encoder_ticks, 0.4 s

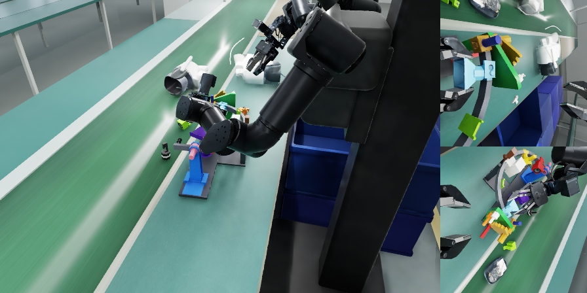R joints 67 -48 -56 -155 -46 51 28, 259 -298 272, 49 44 -75, 69 -72 3, 42. L joints -32 19 -59 -86 11 17 -56, 360 -130 150, -21 -84 -50, -97 25 0, 44. Camera 52 989 788, 21 -79 -57, -97 -26 0
2811,1500,1409,284,1525,2623,2364,42,1680,2261,1378,1066,2174,2241,1409,44

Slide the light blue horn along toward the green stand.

2811,1500,1409,284,1525,2623,2364,43,1680,2262,1377,1065,2174,2241,1410,64
